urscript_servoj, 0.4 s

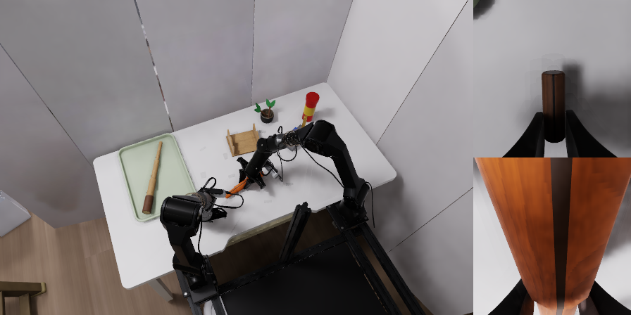R joints 35 124 -68 45 35 74, 275 1 17, -9 45 -89, -97 -23 -1, 27. L joints -36 93 -26 19 24 -28, 184 209 35, 13 5 -99, -41 -90 -10, 13. Camera -333 279 1292, 49 -20 -85, -38 -92 -1
servoj([0.6185, 2.1583, -1.1798, 0.7934, 0.6091, 1.2961]) # right
rq_move(186) # right
servoj([-0.6296, 1.6150, -0.4479, 0.3282, 0.4234, -0.4912]) # left
rq_move(222) # left

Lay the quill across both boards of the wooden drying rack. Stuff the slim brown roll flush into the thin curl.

rq_move(213) # right
servoj([-0.6722, 1.7504, -0.6905, 0.2800, 0.6442, -0.1268]) # left
rq_move(255) # left
